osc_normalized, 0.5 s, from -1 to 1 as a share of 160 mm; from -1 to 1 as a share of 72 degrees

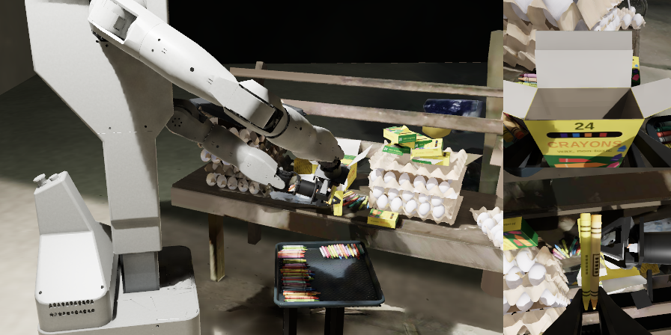R 668 -64 160, 33 60 -73, -80 58 12, 14. L 717 51 57, 92 -28 -26, -29 -96 0, 71. Base. Camera 88 -1737 856, 16 93 -34, 98 -17 0

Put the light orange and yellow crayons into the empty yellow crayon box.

[0.312, 0.477, 0.274, 0.077, -0.137, 0.175, 1.00, 0.000, -0.002, 0.001, 0.000, 0.000, 0.000, -0.46, 0.000, -0.001, -0.002]
